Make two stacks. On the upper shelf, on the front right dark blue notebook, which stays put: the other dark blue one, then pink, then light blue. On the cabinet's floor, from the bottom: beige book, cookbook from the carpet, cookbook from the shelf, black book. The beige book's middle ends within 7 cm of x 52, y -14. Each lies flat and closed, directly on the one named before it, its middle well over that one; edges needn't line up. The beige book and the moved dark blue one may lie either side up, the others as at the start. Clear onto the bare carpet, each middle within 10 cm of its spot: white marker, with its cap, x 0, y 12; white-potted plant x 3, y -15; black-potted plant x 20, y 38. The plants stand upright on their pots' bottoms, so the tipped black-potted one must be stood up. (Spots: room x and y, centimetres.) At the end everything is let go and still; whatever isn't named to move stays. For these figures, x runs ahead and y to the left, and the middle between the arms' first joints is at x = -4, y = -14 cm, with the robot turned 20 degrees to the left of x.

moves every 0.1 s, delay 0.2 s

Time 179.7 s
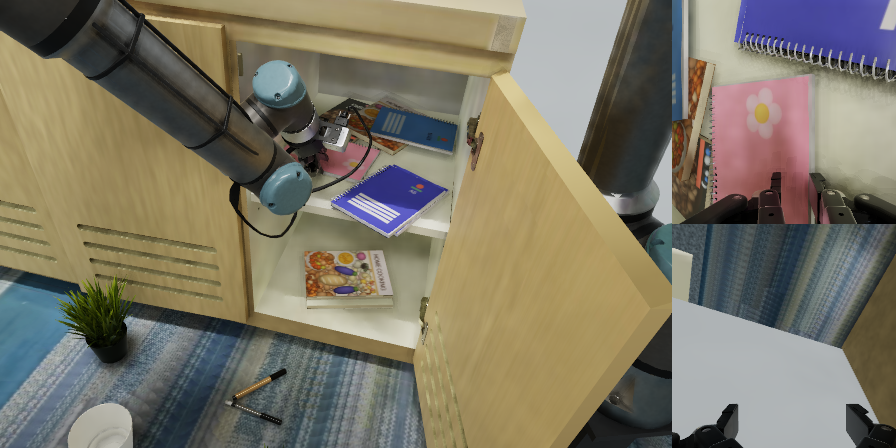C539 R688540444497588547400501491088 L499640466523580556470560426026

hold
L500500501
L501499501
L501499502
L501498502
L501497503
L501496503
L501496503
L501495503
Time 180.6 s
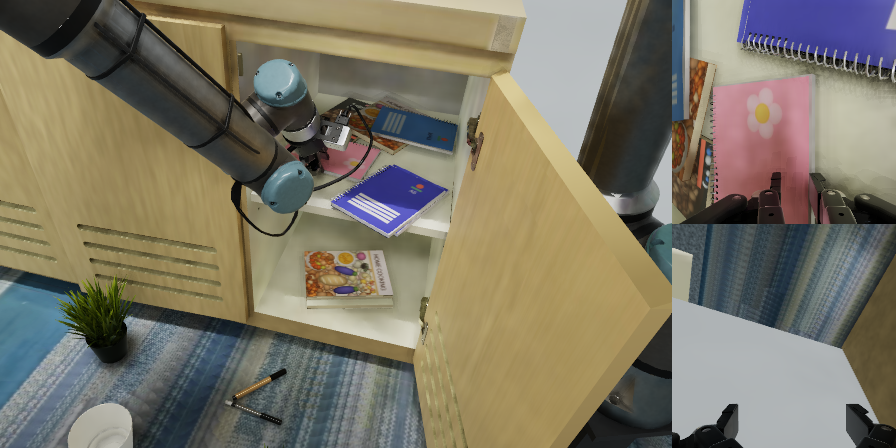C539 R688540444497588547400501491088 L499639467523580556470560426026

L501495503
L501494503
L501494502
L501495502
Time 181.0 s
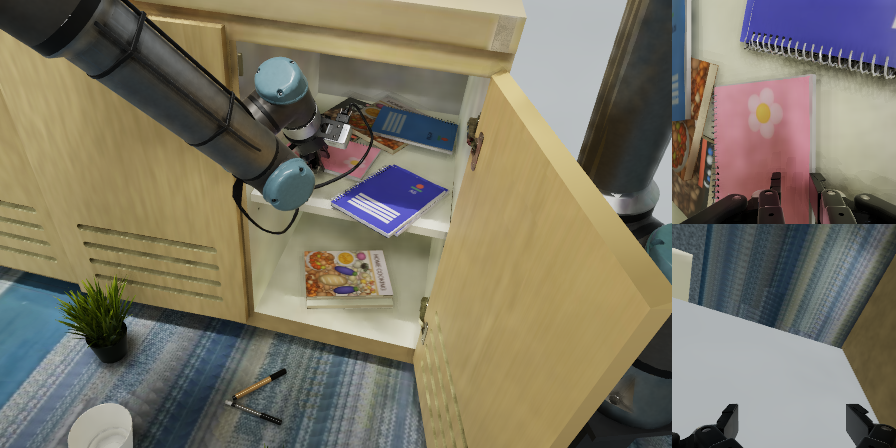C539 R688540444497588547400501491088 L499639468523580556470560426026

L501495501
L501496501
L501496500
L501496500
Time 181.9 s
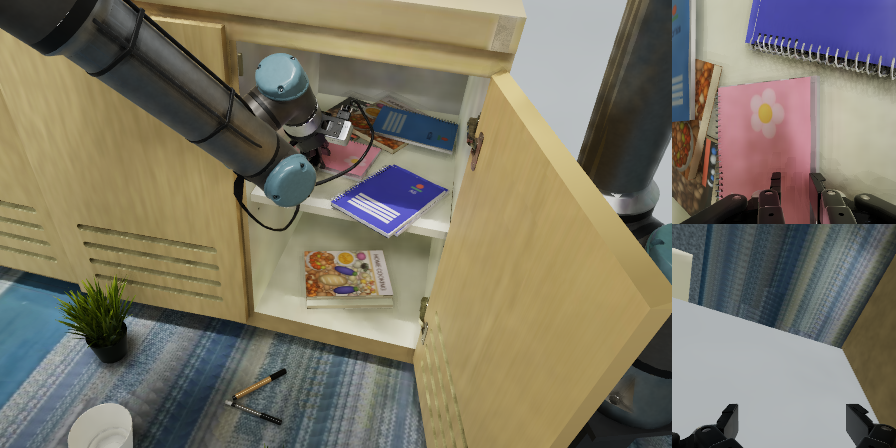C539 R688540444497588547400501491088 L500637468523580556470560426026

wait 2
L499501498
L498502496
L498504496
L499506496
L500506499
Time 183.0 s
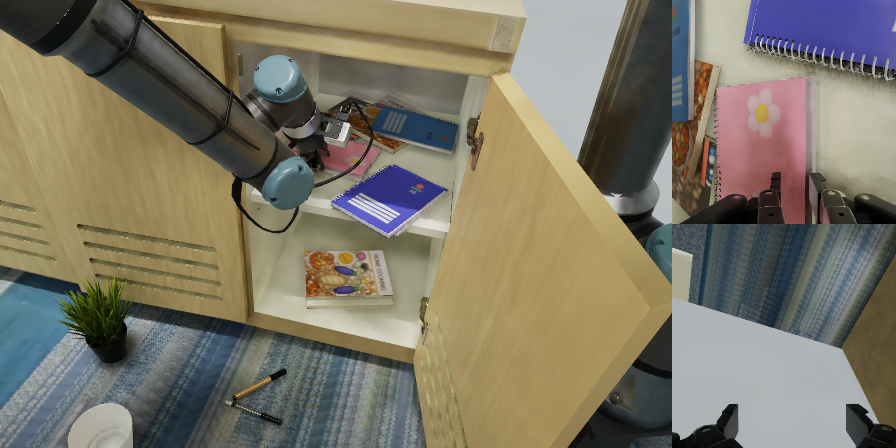C539 R688540444497588547400501491088 L499638467523580556470561426026

L502500505
L502497505
L501495504
L501492504
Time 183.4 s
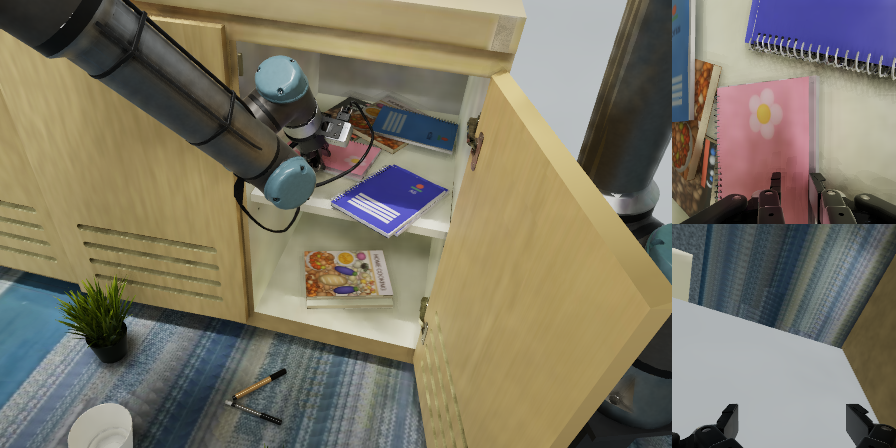C539 R688540444497588547400501491088 L500638469523579556470561426026

L501489504
L501488503
L501490502
L500494501
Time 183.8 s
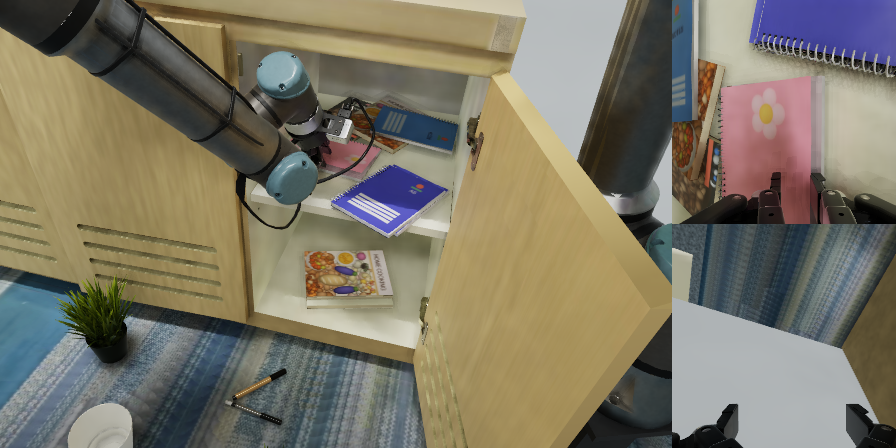C539 R688540444497588547400501491088 L500637469523580556470560426026

L500496501
L500498501
hold
hold
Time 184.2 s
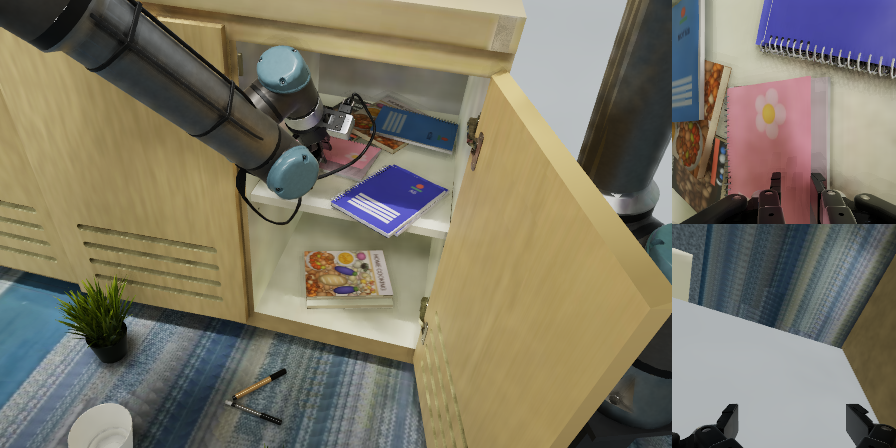C539 R688540444497588547400501491088 L500635470523580556470560426026

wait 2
L500503500504500498500
L500506500508500497500
L500509500511500496500
L500514499513500495500
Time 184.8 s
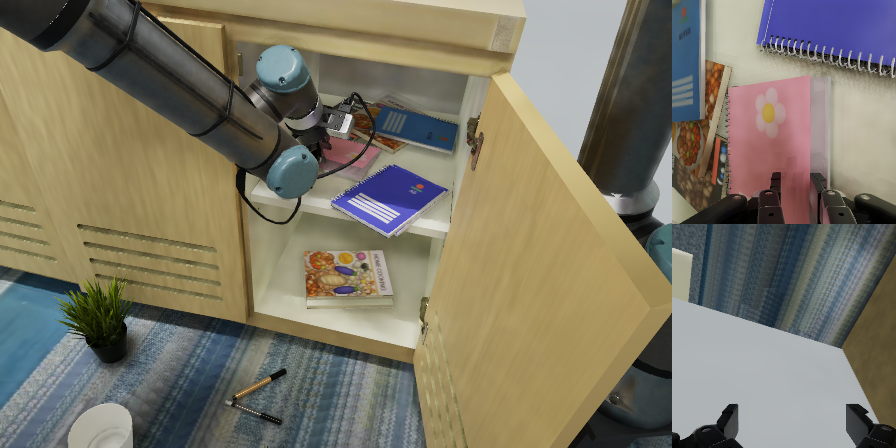C539 R688540444497588547400501491088 L500634470523579556470561427026

L500511500514500495500
L501506502514500494500
L500500501512500495500
L500495500510500496500
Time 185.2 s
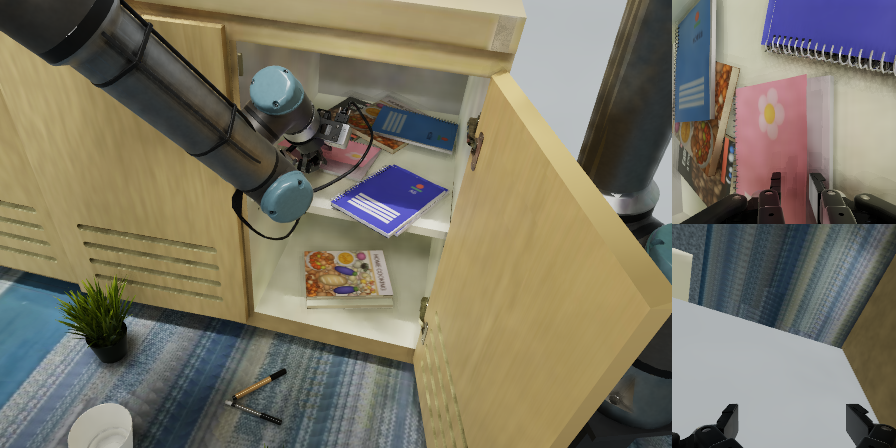C539 R688540444497588547400501491088 L500636470527572564473570433026

L500486501510500496500
L501478502511501496500
L502471505513501495500
L503466508514501494500
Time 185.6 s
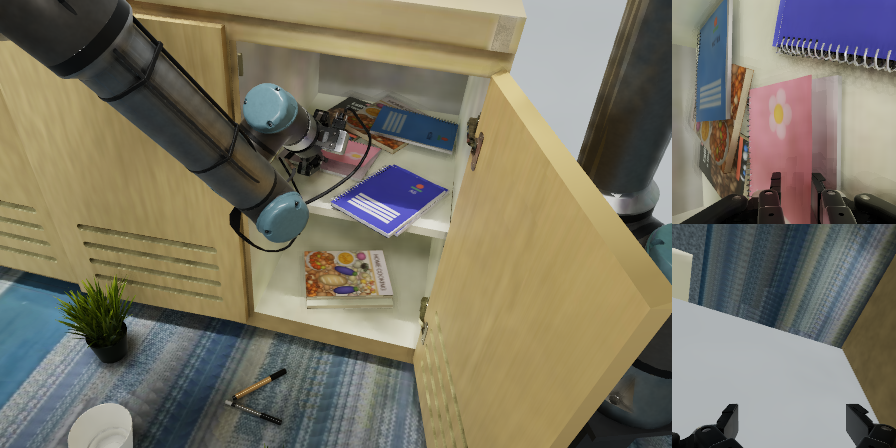C539 R688540444497588547400501491088 L501633471530563572477578441026

L504470509513501494500
L503477509512501495500
L504493509508501497500
L504507509506500498500
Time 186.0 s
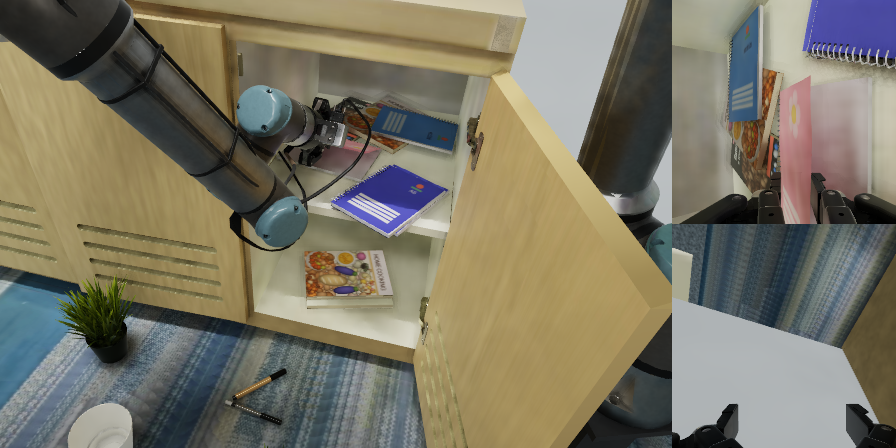C539 R688540444497588547400501491088 L502625473534553578480585451026

L505515511503500499500
L505520513
L504517511
L503513507
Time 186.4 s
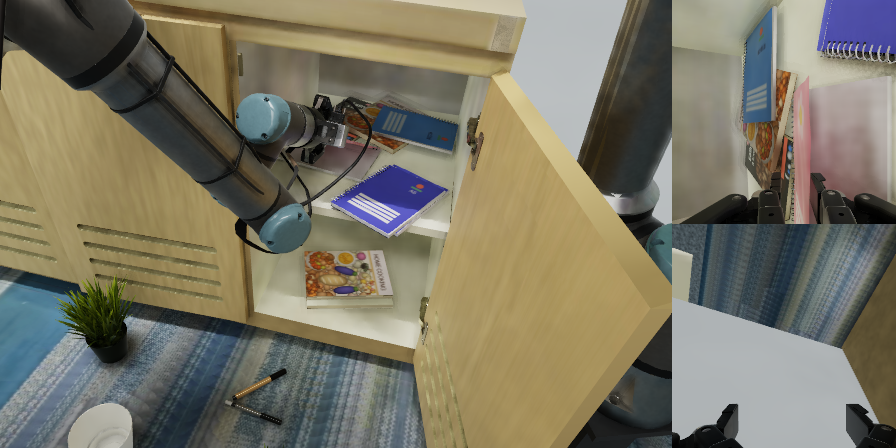C539 R688540444497588547400501491088 L503625475535549580481587455026

L502509504
L501506502
L500505500
L500504500
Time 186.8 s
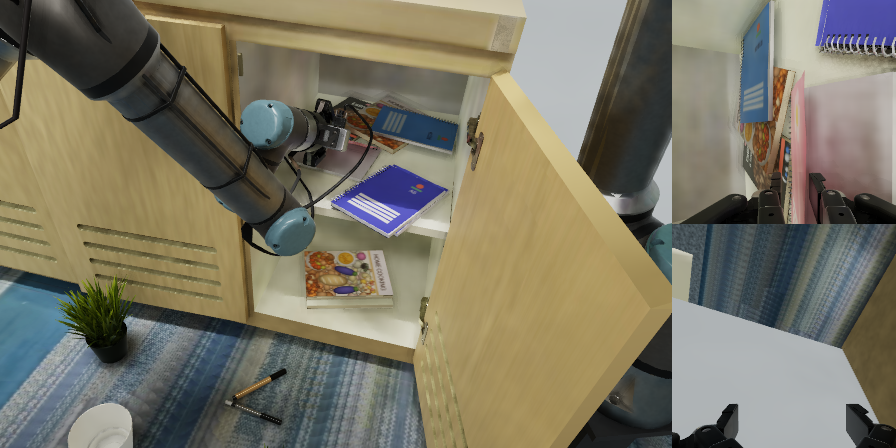C539 R688540444497588547400501491088 L504628477535549580482587455026

L499504499
L499503500
hold
hold
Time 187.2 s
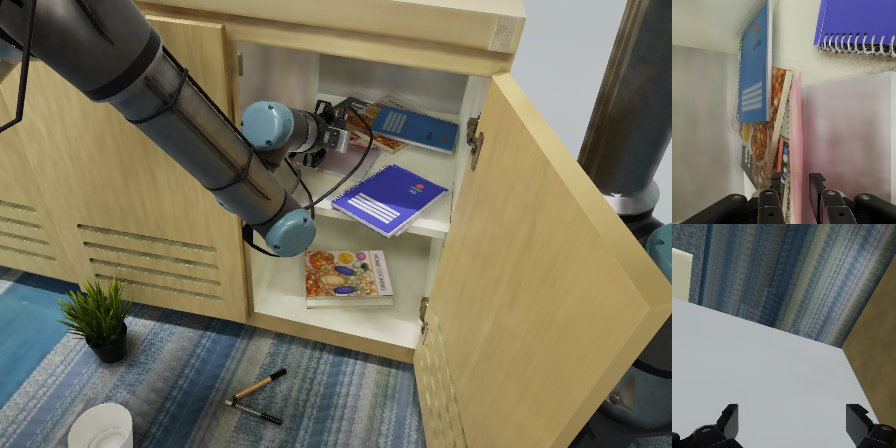C539 R688540444497588547400501491088 L504628477535549580481587455026

hold
hold
hold
L500499499500500500474
L500499499500500500474
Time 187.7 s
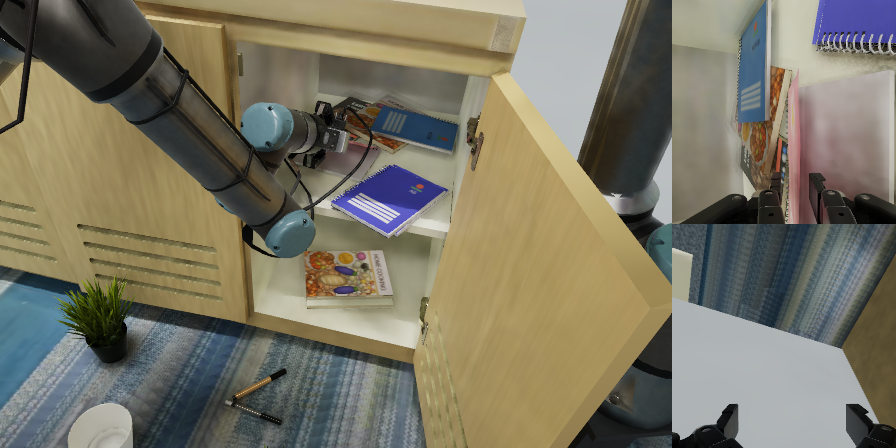C539 R688540444497588547400501491088 L504629477535549580481587455026

L500499500500500500474
hold
L501498500500500500484
hold
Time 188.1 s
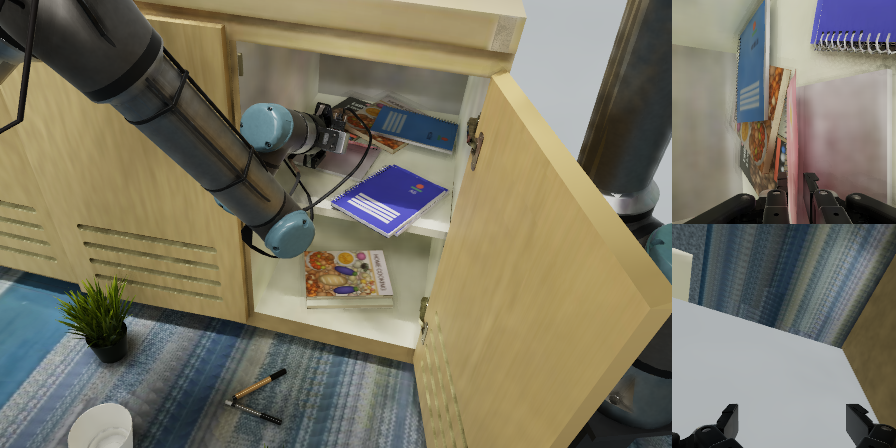C539 R688540444497588547400501491088 L503629477535549580481587455010

hold
hold
hold
hold
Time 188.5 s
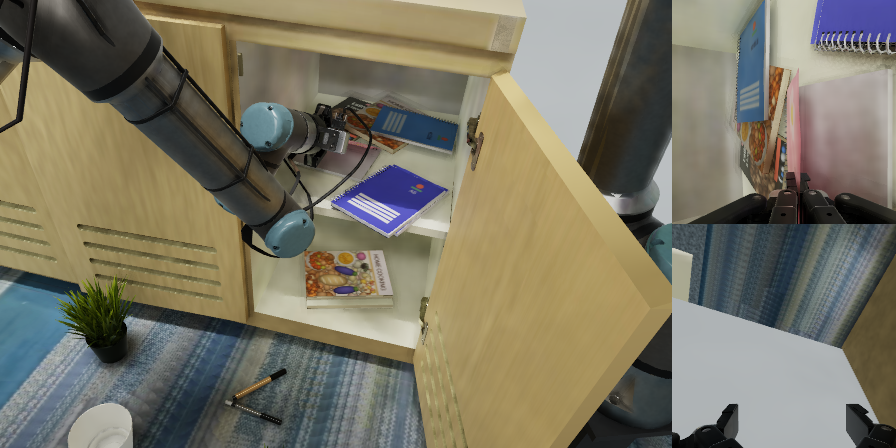C539 R688540444497588547400501491088 L503629477534549580481587455003

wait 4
L500493499
L500485499
L499468496502499499497
L499455494503499499497
L498441487505497498497
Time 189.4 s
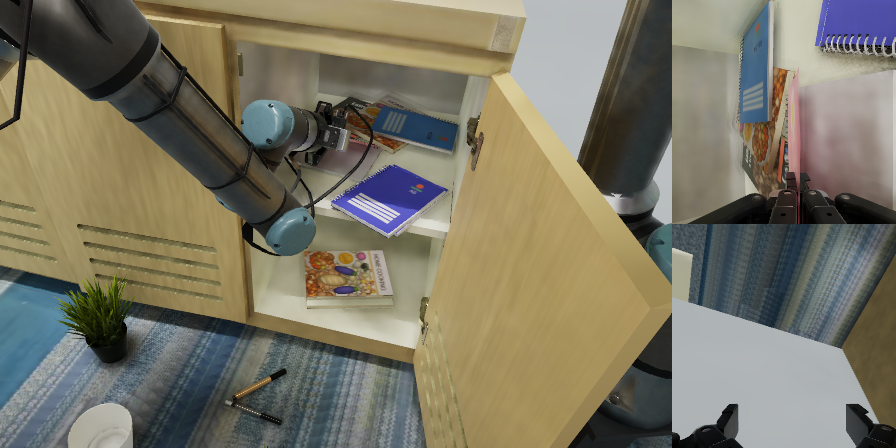C539 R688540444497588547400501491088 L504626477535549580482587455003

L498430482507496498497
L498429473509494497497
L498430467511493496497
L497439464511493496497
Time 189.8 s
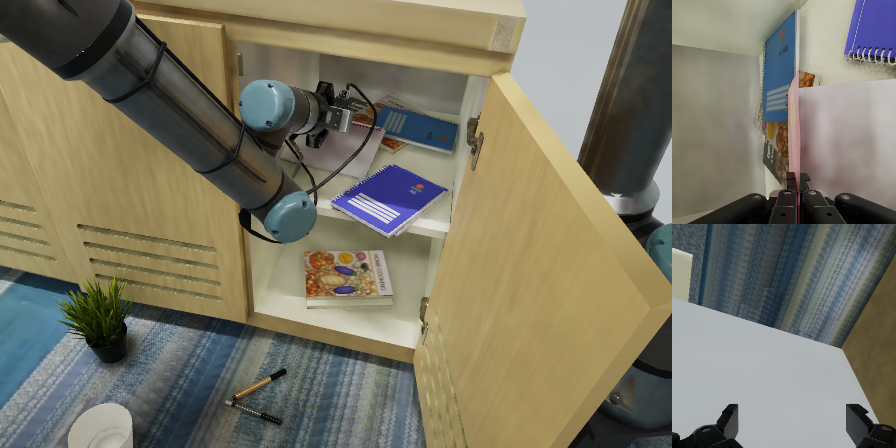C539 R688540444497588547400501491088 L504611474533544583484590459003

L497447463512493496497
L497460460513494495497
L498470457514494493497
L500484446518494489497
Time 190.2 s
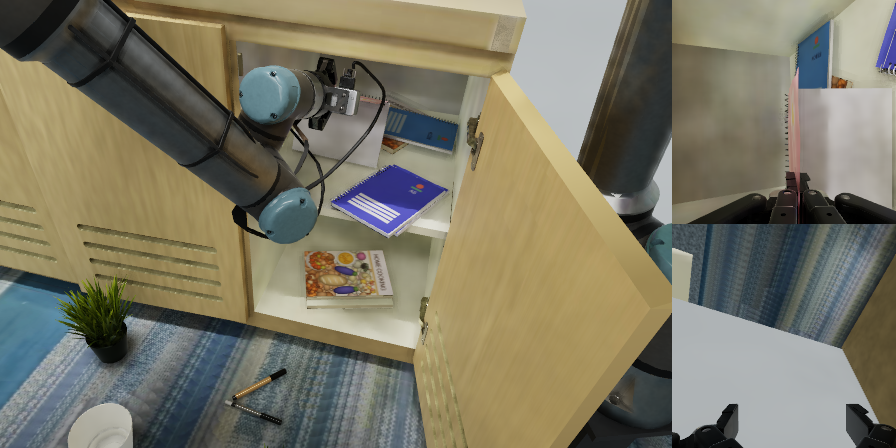C539 R688540444497588547400501491088 L503598467530536588489593466003

L501495437522494486497
L503500430519495488497
L504502427515495490497
L506494430503496499497
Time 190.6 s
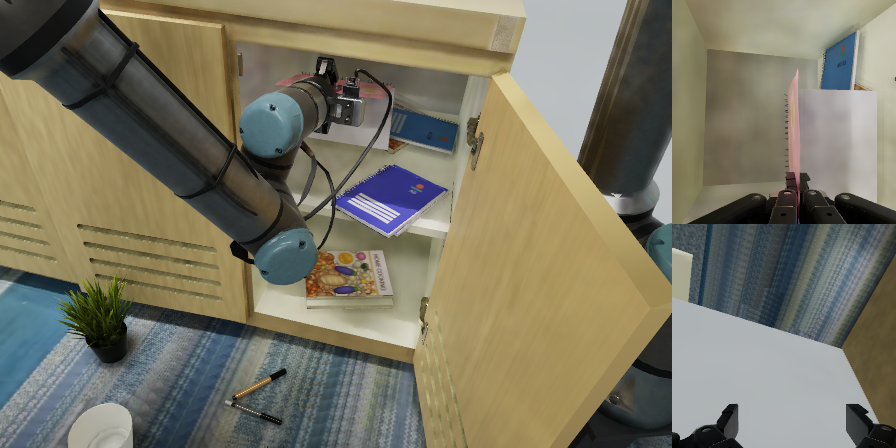C539 R688540444497588547400501491088 L504592455528520594498598480003

L508486435492497506497
L514480437485498511497
L519474436481498513497
L526479433484498511497
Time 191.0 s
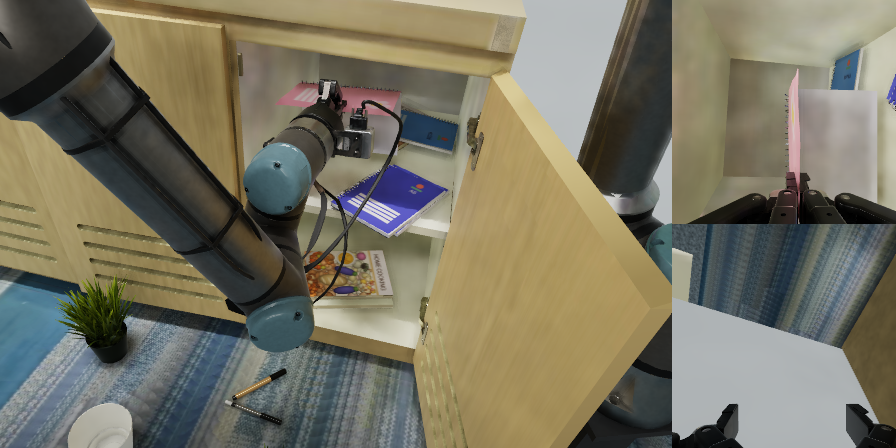C539 R688540444497588547400501491088 L506591438526514596502599485003

L532484429488498508497
L534491432493499505497
L535497436497499502497
L533503450
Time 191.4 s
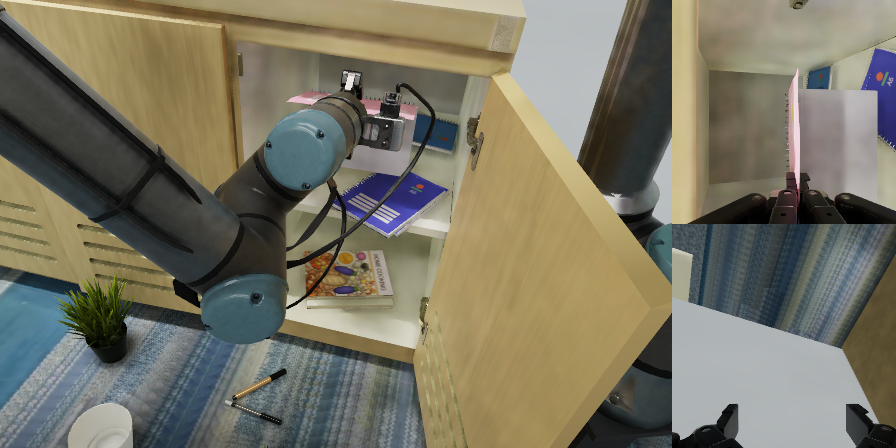C539 R688540444497588547400501491088 L513585422522529593494596472003

L530508463
L524513481
L519518494
L513516501
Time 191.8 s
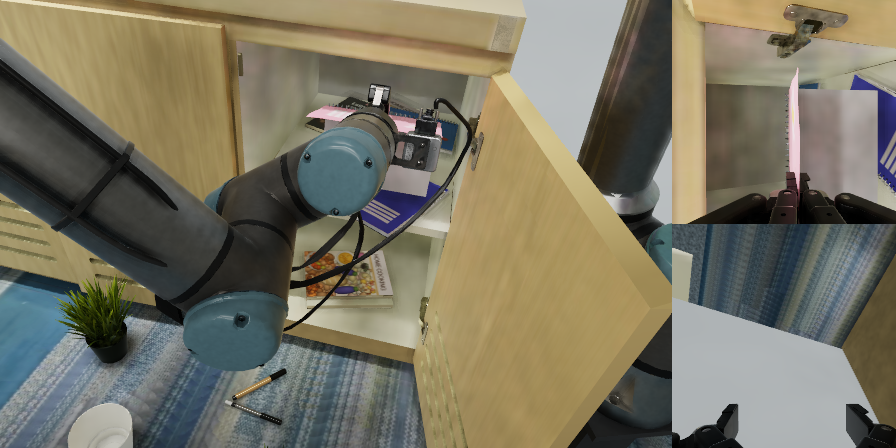C539 R688540444497588547400501491088 L521585409522531593493595470003

L508513503
L504508503
L502506502
L501504501
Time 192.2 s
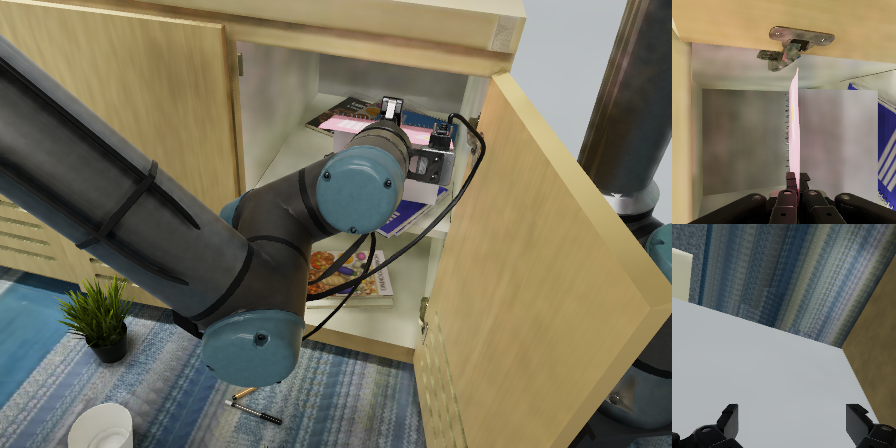C539 R688540444497588547400501491088 L524588408522531593494595470003

L500503501
L500502501
L500502500
hold
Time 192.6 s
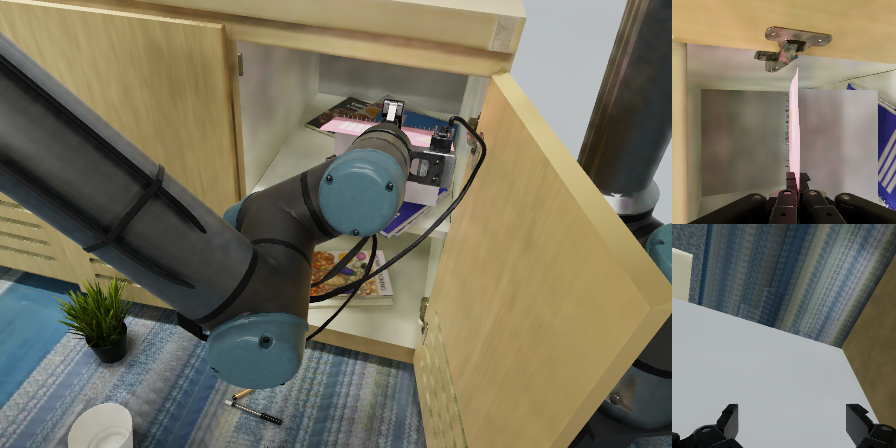C539 R688540444497588547400501491088 L525589408522531593493595470003

hold
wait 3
L498501492
L496503485
L495508481
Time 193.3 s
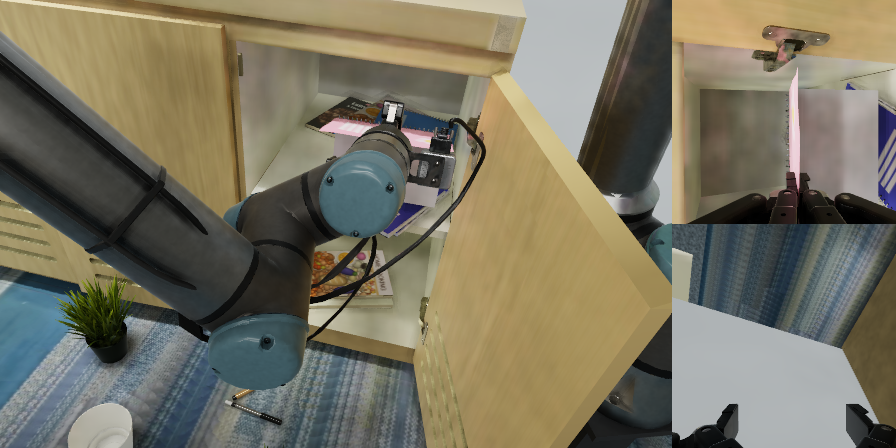C539 R688540444497588547400501491088 L525589408521531593493595470003

L495511481
L497512489
L499512499
L502511514
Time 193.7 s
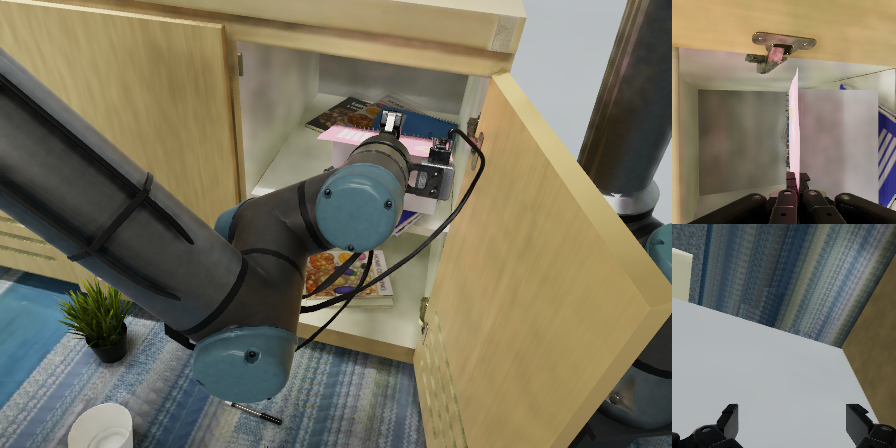C539 R688540444497588547400501491088 L524591405521531593493595470003

L505511526
L508515541
L511519552
L513529559499500500498
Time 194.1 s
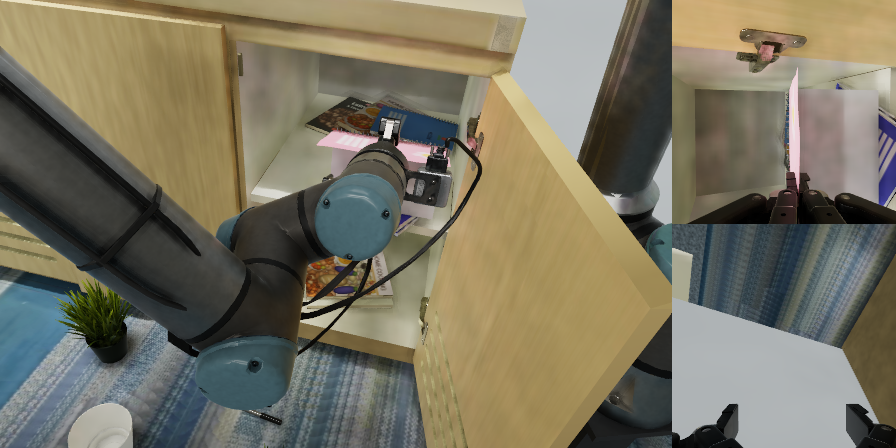C539 R688540444497588547400501491088 L524594407521531593493595470003

L513537563498500500497
L513547560497500500497
L512553556496500501497
L509556547496500501497
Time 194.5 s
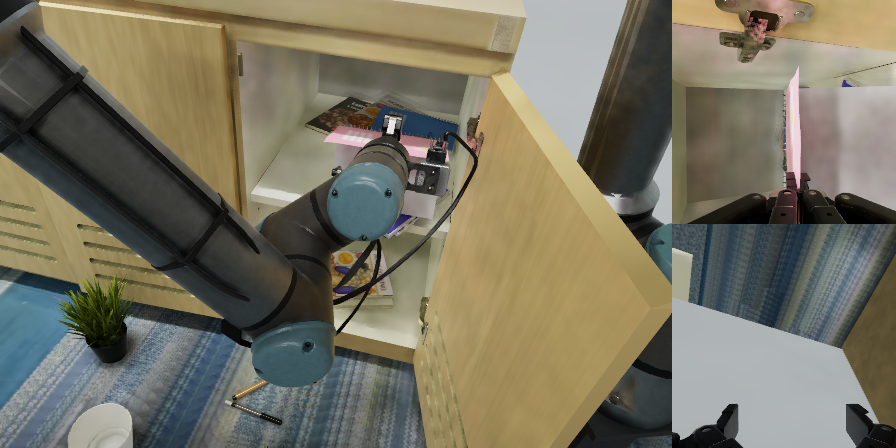C539 R688540444497588547400501491088 L528602422521532592493595469003

L508556538496500501497
L505552528496500501497
L504547520496500501497
L502537513497500501497
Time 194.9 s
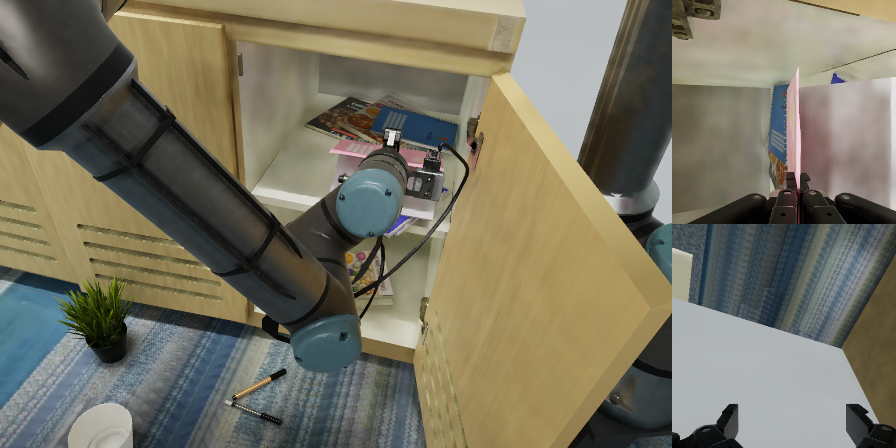C539 R688540444497588547400501491088 L530615432521535591492594466003

L501530509
L501520505
L500512503
L500506502
